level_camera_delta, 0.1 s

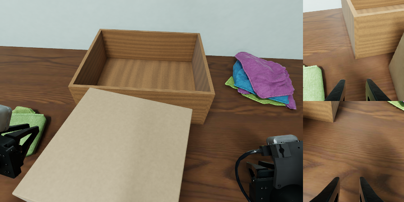R 228 368 149, 2 60 80, 99 -11 5, 21. L -261 332 213, 23 38 90, 96 4 -26, 20. Camera 470, 1 74 67, 100 -2 0

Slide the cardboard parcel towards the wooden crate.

R464491507505472506479 L524494493501528502480
